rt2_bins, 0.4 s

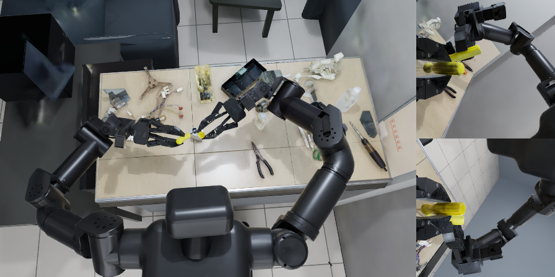R 368 -9 253, -52 80 -30, 72 60 34, 22. L 361 70 223, -16 -98 -11, -77 19 -61, 22. Camera 20 -37 1276, 31 1 -95, 0 -100 -1

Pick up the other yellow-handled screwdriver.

0 128 128 124 128 128 128 255 126 128 125 127 130 127 254
